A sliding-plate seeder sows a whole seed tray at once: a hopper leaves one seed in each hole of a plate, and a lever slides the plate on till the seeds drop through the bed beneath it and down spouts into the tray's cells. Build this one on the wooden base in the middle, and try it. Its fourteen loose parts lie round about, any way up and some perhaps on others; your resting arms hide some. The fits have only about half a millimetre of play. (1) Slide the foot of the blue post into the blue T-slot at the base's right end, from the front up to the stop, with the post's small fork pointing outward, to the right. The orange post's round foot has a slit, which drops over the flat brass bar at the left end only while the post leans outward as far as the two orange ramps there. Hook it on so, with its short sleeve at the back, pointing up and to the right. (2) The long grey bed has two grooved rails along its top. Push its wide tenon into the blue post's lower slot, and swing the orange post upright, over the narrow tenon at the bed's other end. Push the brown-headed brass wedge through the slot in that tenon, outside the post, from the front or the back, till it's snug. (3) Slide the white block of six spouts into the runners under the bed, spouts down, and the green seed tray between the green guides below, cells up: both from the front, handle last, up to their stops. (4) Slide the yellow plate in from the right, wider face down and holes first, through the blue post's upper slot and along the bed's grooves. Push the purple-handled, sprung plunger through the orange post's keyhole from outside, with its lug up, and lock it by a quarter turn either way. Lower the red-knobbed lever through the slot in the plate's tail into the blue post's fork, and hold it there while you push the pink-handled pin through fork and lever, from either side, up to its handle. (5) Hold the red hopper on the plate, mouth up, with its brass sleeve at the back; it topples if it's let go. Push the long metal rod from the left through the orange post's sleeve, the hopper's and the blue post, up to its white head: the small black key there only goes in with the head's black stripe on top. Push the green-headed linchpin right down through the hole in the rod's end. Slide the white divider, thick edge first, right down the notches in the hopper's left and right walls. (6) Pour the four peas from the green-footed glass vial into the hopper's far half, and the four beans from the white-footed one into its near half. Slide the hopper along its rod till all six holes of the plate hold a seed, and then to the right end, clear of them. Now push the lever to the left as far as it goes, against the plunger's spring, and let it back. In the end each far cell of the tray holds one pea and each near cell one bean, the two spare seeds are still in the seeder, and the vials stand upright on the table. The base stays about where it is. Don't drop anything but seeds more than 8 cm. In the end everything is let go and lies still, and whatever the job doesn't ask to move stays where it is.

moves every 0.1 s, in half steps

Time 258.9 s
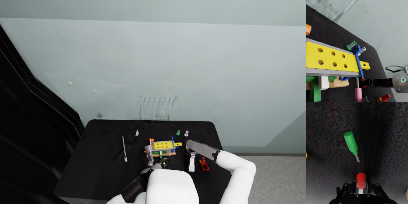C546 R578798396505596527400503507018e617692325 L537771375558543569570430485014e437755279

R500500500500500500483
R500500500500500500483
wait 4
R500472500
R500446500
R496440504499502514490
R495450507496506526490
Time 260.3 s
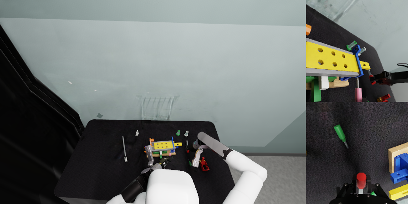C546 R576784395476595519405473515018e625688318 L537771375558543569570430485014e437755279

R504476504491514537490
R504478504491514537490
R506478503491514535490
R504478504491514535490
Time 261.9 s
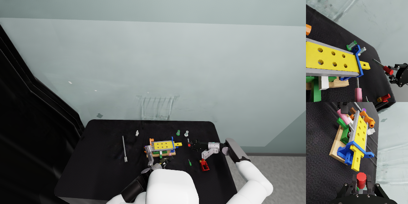C546 R574764398414539531485421559018e631698309 L537771375558543569570430485014e437755279

R500480496489520531490
R500480496487520529490
R502480496487522529490
R500478496487522529490e519514464
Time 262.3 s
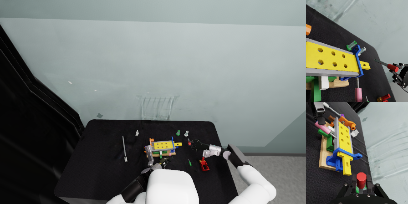C546 R574759398413524542512426566018e633700305 L537771375558543569570430485014e437755279

R500478496487522529490e519514462
R498474498487522529490
R498474496487522527490
R498472498487524527490
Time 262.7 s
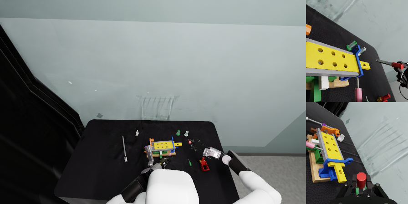C546 R574754398417511555538438569018e636701298 L537771375558543569570430485014e437755279

R500472498487524527490
R498472496484524526490
R498470498484524526490
R496468498484524526490
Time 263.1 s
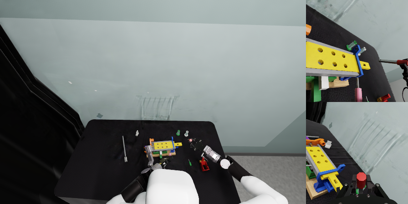C546 R574748399428503569560455565018e639699292 L537771375558543569570430485014e437755279

R494470499484524524490
R492468499484524524490
R492466499482524524490
R490468501482524524490
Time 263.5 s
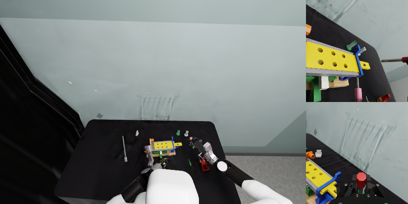C546 R574743400442502581578474557018e641696288 L537771375558543569570430485014e437755279

R486468503482524522490
R480468506480524522490
R477472508480524520490
R471478513480524520490
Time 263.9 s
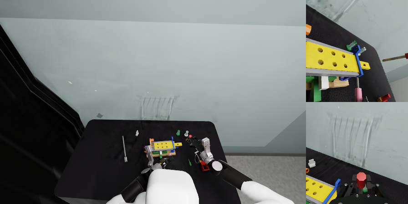C546 R572740402458509590590495543018e642695287 L537771375558543569570430485014e437755279

R467486513480522520490
R461492514480520518490
R465500513478522518490e487524529
R465504513476522518490e483526532
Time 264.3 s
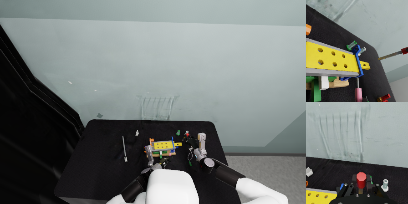C546 R567741405473521594596513525018e640698292 L537771375558543569570430485014e437755279

R471518509474520519490
R476520506475518516490
R484510503487510509490
R486504503496502504490
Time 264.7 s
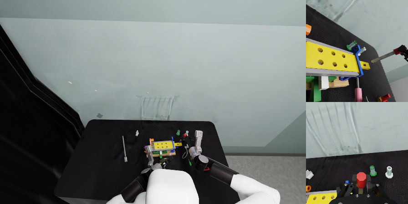C546 R564745406480532593596524512018e637701297 L537771375558543569570430485014e437755279

R494512503
R498514502498502502490
R498516502
R498510502498502500490
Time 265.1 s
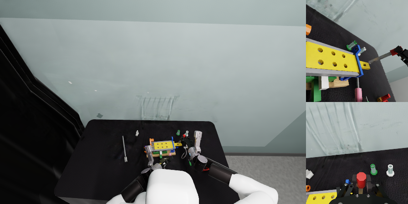C546 R563747406481532593596525511018e636702298 L537771375558543569570430485014e437755279

R500512500
R500512500
R500512500
R498506500
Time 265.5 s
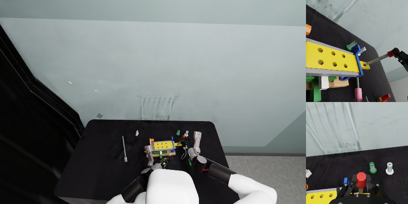C546 R563750406481533592596524511018e636703298 L537771375558543569570430485014e437755279

hold
hold
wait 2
R498508500
R496520500500498502490
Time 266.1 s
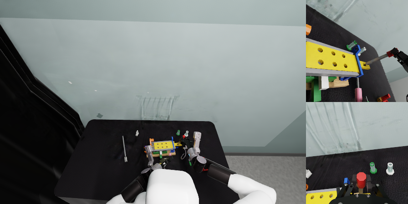C546 R563751406481533593596525511018e635704299 L537771375558543569570430485014e437755279

R494528499
R496530498
R492530499
R492528499
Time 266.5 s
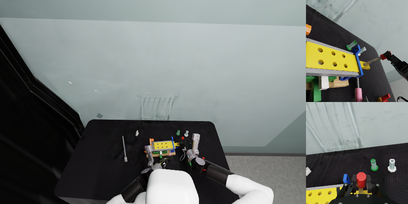C546 R561756406480533592596525511018e634706300 L537771375558543569570430485014e437755279

R494518499
R496514498
R496514498
R496518498
